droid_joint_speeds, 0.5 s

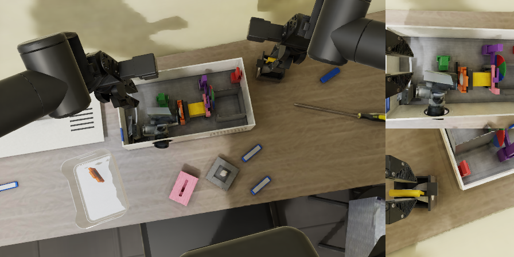R joints 78 -136 -56 -92 -58 47 29, 509 -248 101, 9 8 -99, 94 -33 6, 28. L joints 65 143 47 -105 59 37 -34, 448 152 152, -1 -22 -98, -100 0 1, 26. Camera 202 34 990, 16 -3 -99, -16 -99 0

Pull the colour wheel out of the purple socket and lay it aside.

[-0.23, 0.11, 0.00, -0.19, -0.01, 0.13, 0.11, 0.74, 0.00, 0.00, 0.00, 0.00, 0.00, 0.00, 0.00, 0.76]
